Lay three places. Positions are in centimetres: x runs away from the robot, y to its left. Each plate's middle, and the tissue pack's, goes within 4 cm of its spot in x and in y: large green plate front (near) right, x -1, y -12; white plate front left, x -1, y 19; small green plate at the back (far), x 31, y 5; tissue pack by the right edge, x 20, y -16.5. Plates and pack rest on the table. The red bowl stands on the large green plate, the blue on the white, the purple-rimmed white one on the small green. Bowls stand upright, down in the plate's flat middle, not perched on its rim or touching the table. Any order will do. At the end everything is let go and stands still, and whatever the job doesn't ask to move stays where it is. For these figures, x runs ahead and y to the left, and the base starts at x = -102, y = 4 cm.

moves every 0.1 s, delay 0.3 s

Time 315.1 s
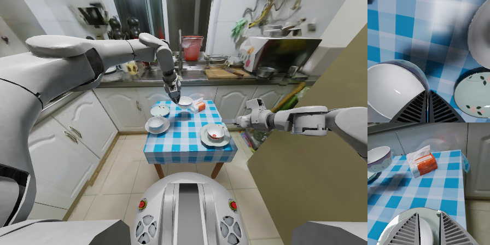C543 R561609366466563570594520527035e620582240 L484606412512594533404519481002e430510315 E500542

L478499504501496500498
L476504502500496500498
L469505504500494500498
L461506505500493500498
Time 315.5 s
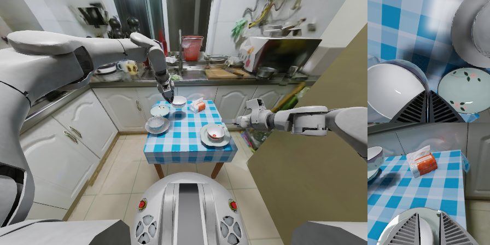C543 R561609366466563570594520527035e620582240 L473606413510594534405519474002e426509314 E500542

L460509505500492501498
L460512504500492501498
L461512504501492501498
L462516504501492500498e491503497
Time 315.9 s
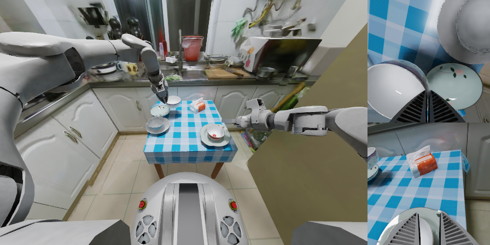C543 R561609366466563570594520527035e620582240 L459608415507594534408519465002e421510312 E500542

L465520503500493500498e494505498
L475512504500495500498
L479518503500495500498
L479527502500495500498
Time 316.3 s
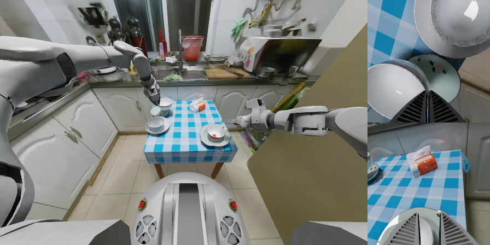C543 R561609366466563570594520527035e620582240 L446614416503594535412519457002e417512311 E500542

L482528501500495501498
L488525500500497501498
R496500508500500500506 L494519500
R493500517501499500506 L496514499
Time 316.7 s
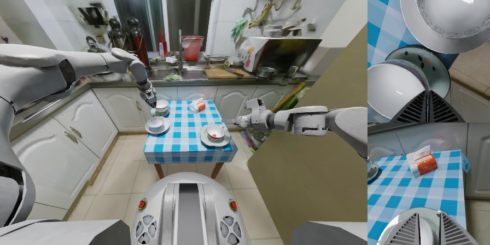C543 R561609366466563570594520527035e620582241 L439623418501594535415519451002e416515312 E500542

R491497528503498500524 L496508500500499501534
R489497535504496499522 L497504500500499501534
R490495537505496499511e502490526 L497503500500499501522
R491493538506496499523 L497503499
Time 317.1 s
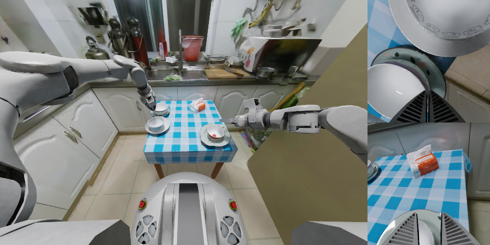C544 R558611371465563569594520529050e620580245 L438627418501594535415519451013e416518312 E500542

R490495538506495499522 L498503499
R489494539506495499511 L498503498
R492491528505497500500 L498502499
R490492528505496500521 L498498499
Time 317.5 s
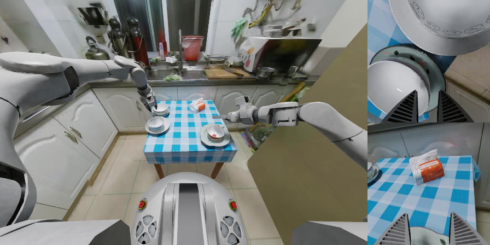C543 R554614384461560570592516537079e620579254 L438627418500594535416519450035e416518312 E500542

R487502531505494499521 L497495499
R486499537506494500511 L498492500
R490495527505496501500 L500493500
R489496526505496501519 L500489499
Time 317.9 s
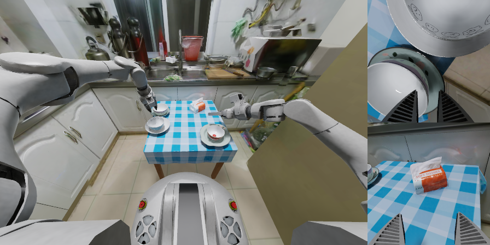C543 R551616396458557570589512544099e616580262 L437627417500594535416518450035e416518312 E500542

R486504530505494499519 L500484499
R484503535506493499510 L500481499
R488496526505496500500 L501486499
R488498523504496501500 L501484499
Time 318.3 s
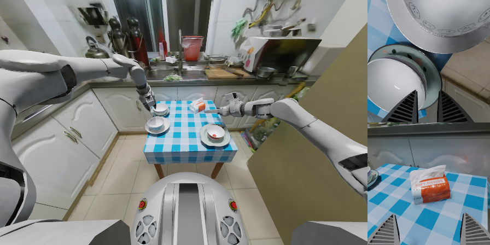C543 R546619409453553570585507552117e611582271 L435622417499594535416518449035e415516311 E500542

R487505523504495500500 L501481498
R488503523504496500500 L501480498
R489501519504497500500 L501483498
R490501515503497500500 L502486499
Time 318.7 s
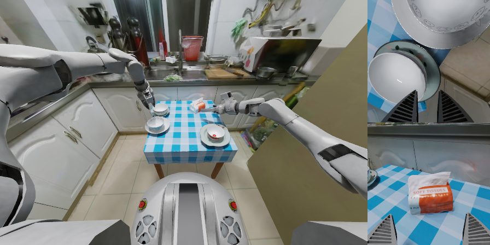C543 R543621417449550570582504557118e606583277 L435617417499594535416518449035e414513310 E500542

R492500509 L503491499
R493500507 L503492500
R493502506501498500500 L503491499
R493502505 L502491500
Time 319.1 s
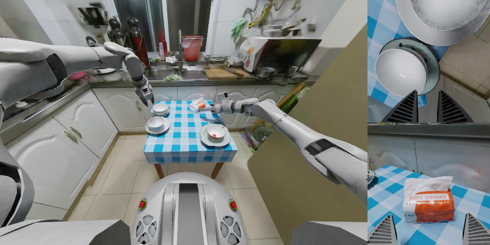C543 R541622423447548570580501560118e602584282 L434613417499594535416518449035e413511309 E500542

R495501505 L503492500
R494502504 L502493500
R494502504501499500500 L503493500
R494501504 L503493499
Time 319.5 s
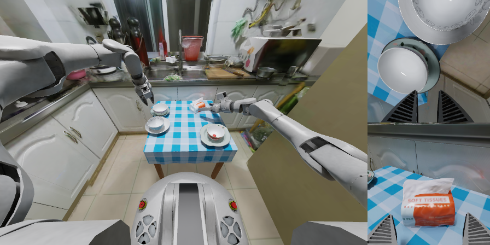C543 R539623425446548570579501561118e600584284 L434610416499594535416518449035e413510309 E500542

R495501503 L503493499e504491499
R496500502 L503495500e504492499
R496500501 L504493503
R497499500 L504496501
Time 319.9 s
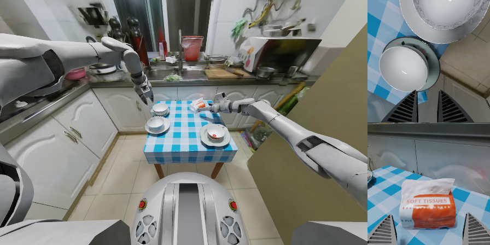C543 R538624427446547570579500561118e598584285 L434609416499594535416518449035e414509309 E500542

R497499499 L503497500
R497500499 L503498500
R497500499 L503499500
R498500499 L502499500
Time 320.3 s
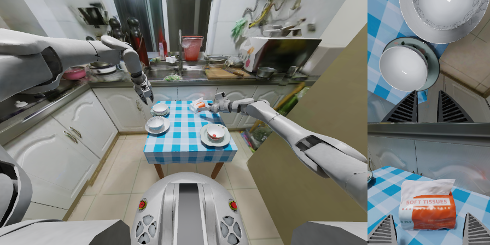C543 R538624427446547570579500561118e598584285 L434608416499594535416518449035e414508309 E500542

R498499500
hold
hold
hold
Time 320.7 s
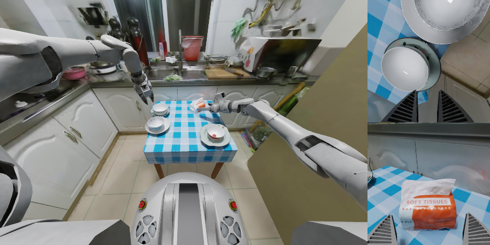C543 R538624427446547570579500561118e598584285 L435608416499594535416518450035e414508309 E500542

hold
R496503504501499500500
R493506507
R491508512
R488509516
R488507515
R490505513
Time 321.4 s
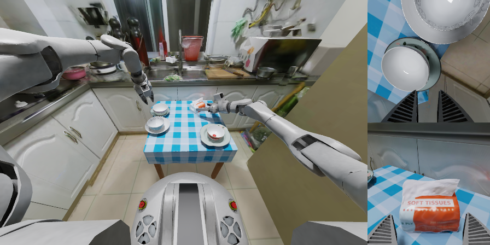C543 R535627430445547569578499562118e595584287 L435608416500594535416519450035e414508309 E500542

R494504509
R496502506
R498501503500500500495
R500501502500500500495
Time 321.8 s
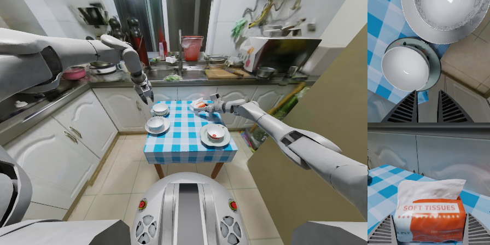C543 R531630435445547569578499562118e589584291 L435608416500594535416519450035e414508309 E500542

R502501501500500500490
R502501500500500500490
R502501500499500500490
R502501501499500499490
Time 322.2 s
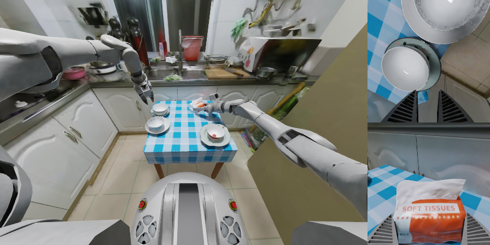C543 R530630435445546569578499563110e588584292 L435608416500594535416519450035e414508309 E500542

R502500501500500499495
R501501500500500500495
R501497499500500500495
R500492499500500500505
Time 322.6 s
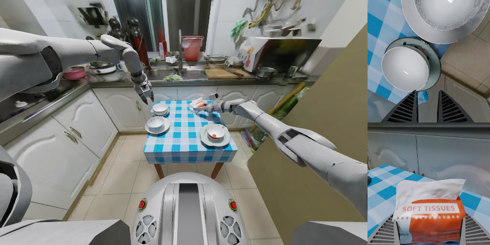C543 R531630436445547569578499563108e588584293 L435608416500594535416519450035e414508309 E500542

R500485500
R502479502
R502483503
R502491502
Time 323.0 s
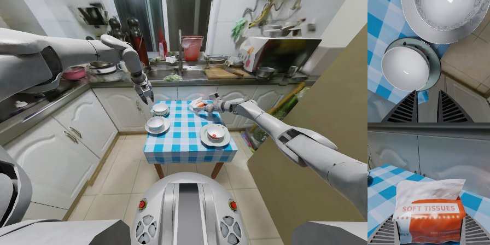C543 R530628435444547568577499564108e588583293 L435608416500594535416519450035e414508309 E500542

R502495502
R502496502
R502496502
R502496502
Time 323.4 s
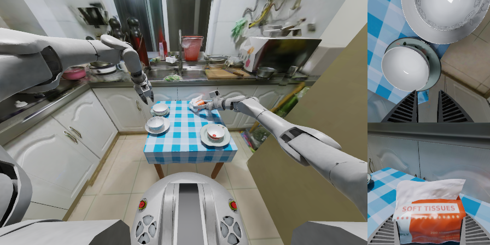C543 R530625435444547568577499564108e589582293 L435608416500594535416519450035e414508309 E500542

R502497501
R501498501
hold
hold
hold
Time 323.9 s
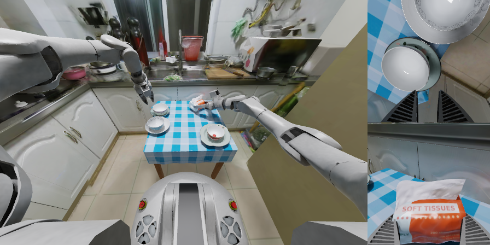C543 R531624435445547569578499563108e590582293 L435608416500594535416519450035e414508309 E500542

hold
R504499496
R509498493
R518499486
R525500480
R529503477
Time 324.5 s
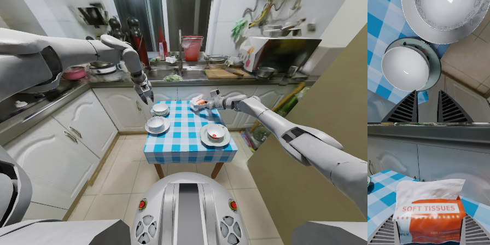C543 R533622434444546569578499563108e593582290 L435608416500594535416519450035e414508309 E500542

R530505475
R526505477
R526506477
R527506476 Le503494500
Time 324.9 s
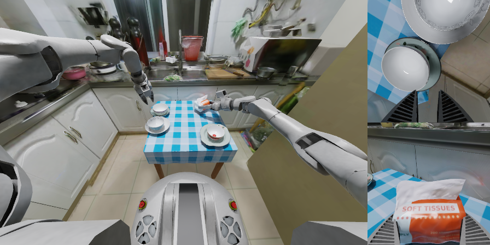C543 R544621426445546569578499563108e602582283 L435608416500594535416519450035e415508309 E500542

R521507481 Le504494500
R518510482 L500496502
R519510481
R517514483 L498501499
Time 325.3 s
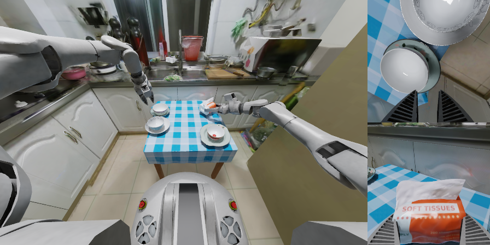C543 R553623418445547569578499563108e609582275 L435608416500594535415519450035e415507309 E500542

R512516487e502506487 L499501499
R505513492e498507492
R501515494
R499509497500500500514
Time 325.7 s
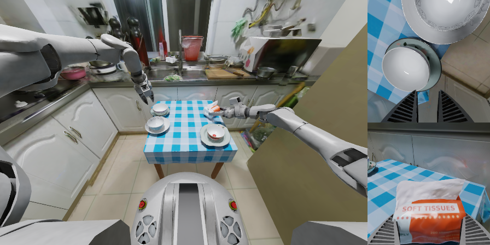C543 R559626413445547569578499563108e612582270 L435608416499594535416518450035e415507309 E500542

R499505498500500500512
R499503499500499500508
R498502499
R498502499
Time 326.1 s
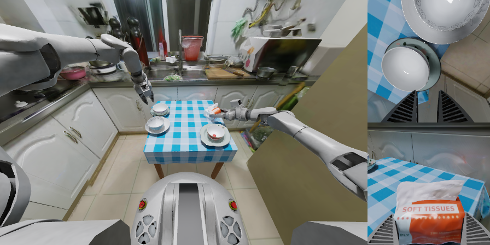C543 R560629412445547569578499562118e612583269 L435608416500594535416519450035e415506309 E500542

R498502498
R499502498 L498501497501500497500
R499502499 L497502493501499494500
R499502499 L492506489502498490496
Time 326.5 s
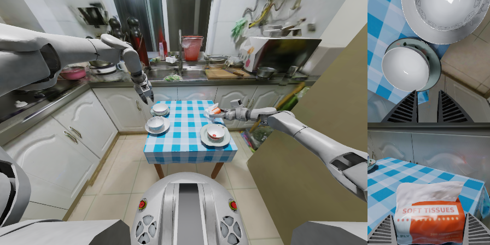C543 R560629412445546569578499563118e611583269 L435608416500594535416519450035e414507308 E500542

L492509487503497486500
R503498496 L489513485503496483494
R506495492 L489516485503495482500
R513488485 L490519484503496482500
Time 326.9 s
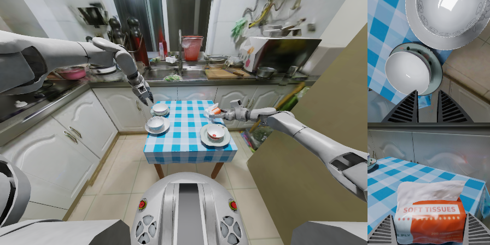C544 R559629412445546569578499563119e612583268 L435610413512592538420532450031e405509303 E500542

R518484480 L492520485503497482500
R517483482 L494520488502497485500
R512483486 L496518492501498489500
R509483491 L498514494500498492500
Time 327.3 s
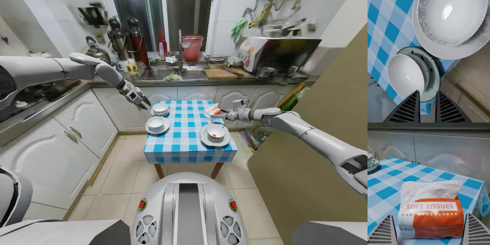C544 R564624406444546569577500563119e616580263 L432617408535582544436556448027e393515294 E500542

R509488492 L498511495500499494500
R507490494 L498508496500499495500
R505491497e500501497 L499508498500499497500
R503491499e498504500 L501508499500500498500
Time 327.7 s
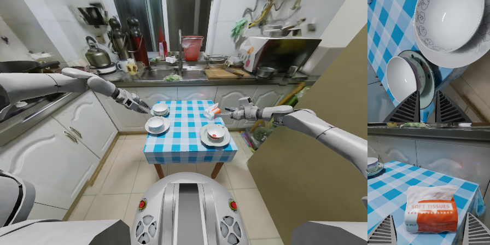C544 R566618402444546569577499564119e620576259 L432621407543578546443563447027e391520292 E500542

R498497497 L500507500500500498500
R499496498 L501506499
R500493500 L501506499500500498500
R501493500 L501505499
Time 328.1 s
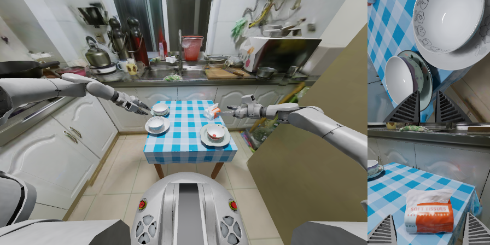C544 R568615401444547569578499563119e621575258 L432624407545576547447565446027e391522293 E500542

R501492500 L501506499500500498500
R501492500e497505501 L502504499
R501495500e496506501 L501503498
R498503498
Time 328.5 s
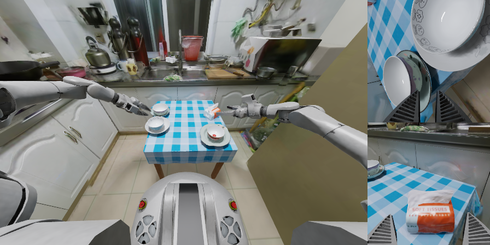C544 R568614401444547569577499563119e621575258 L432625407547574548448567447027e391523293 E500542

hold
hold
hold
hold
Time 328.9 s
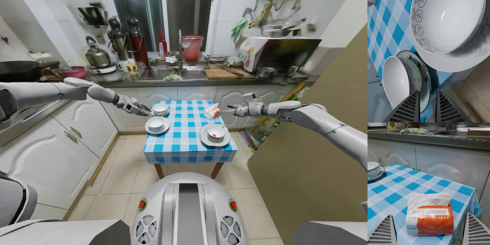C544 R568612401444546569578499563119e620576259 L433626407547574548449567446027e391524294 E500542

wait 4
L503506504
L506512509
L509517510
L510519510
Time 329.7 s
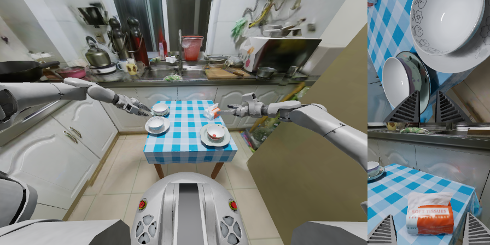C544 R568612401444547569578499563119e620576259 L433627408548574548449567447027e392525295 E500542

L508515507
L506511504
L503505502500501500472
L501502500500501501472
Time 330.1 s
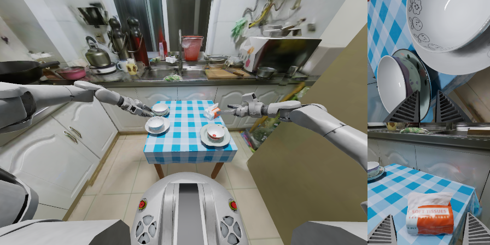C544 R568612401444547569578499563119e620576259 L436633412548574548449567447027e396528300 E500542

L500501500500500501493
hold
L498499501
L498499501
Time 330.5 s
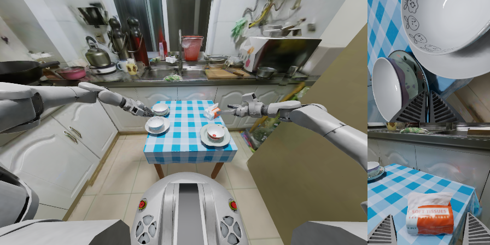C544 R568612401444547569578499563119e620576259 L438634412548574547448567447004e398529301 E500542

L499495502
L499490501
L500481501
L501474502
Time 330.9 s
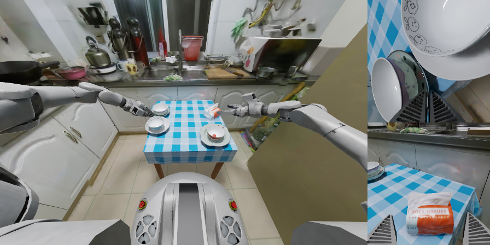C544 R568612401444547569578499563119e620576259 L437634412547575547448566447004e397528301 E500542

L501470503
L501469504
L502479504
L502489503
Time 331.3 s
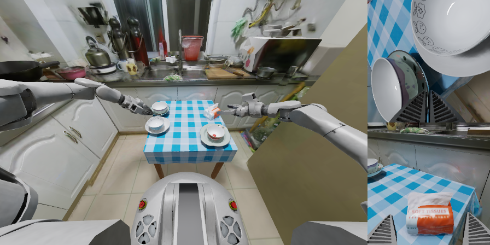C544 R568612401444547569578499563119e620576259 L437627411547575546447566446004e396525299 E500542

L502496501
L502496501
L502496501
L502496502
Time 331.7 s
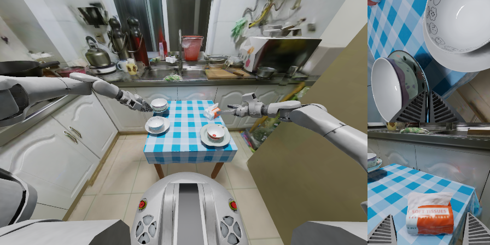C544 R568612401444547569578499563119e620576259 L437623412547575547447566447004e395523298 E500542

L501497502
L501498501
hold
hold
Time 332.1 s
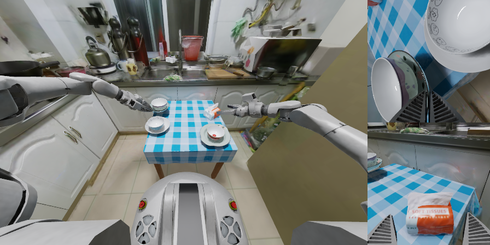C544 R568612401444547569578499563119e620576259 L437622412547575547448567447004e395523298 E500542

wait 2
L506499502
L512499504
L524499506500497500496
L533499508500495500496
L521499504
L519501505500496500496
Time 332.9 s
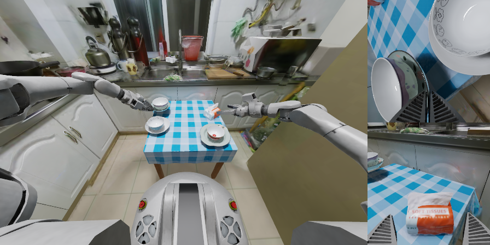C544 R568612401444547569578499563119e620576259 L444621414546574549450567445004e395522298 E500542

L528503507500494500496
Re496505501 L536503507500494500496
Re496506501 L535503507500493501496
R498503498 L536504508500493501496e509507509
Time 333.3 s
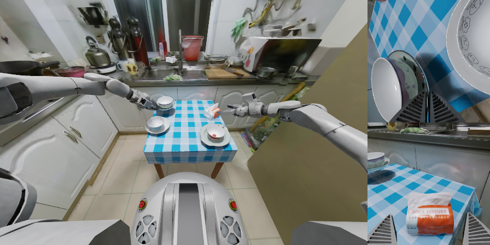C544 R568612401444547569578499563119e620576259 L453621416543574552454567442004e396521298 E500542

L537504508500493500496e511510512
L521511501499496500496
L521512500498495501496
L529507506499492501496
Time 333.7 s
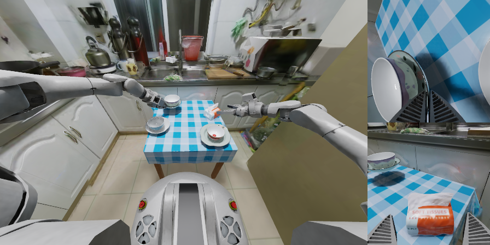C544 R568612401444546569578499563119e620577259 L467621421538573557461568438004e399522302 E500542

L539507506500492500496
L524506503500496500496
L523508503500496501496
L528509507500492501496
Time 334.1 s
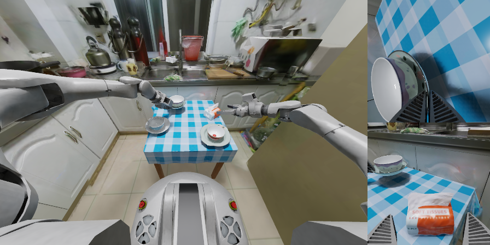C544 R568612401444547569578499563119e619578259 L477624422531574559467567433004e406524307 E500542

L530509506501493500496e525514515
L529511506501494500496e527517514
L528516506500492501496
L526516505500493501496
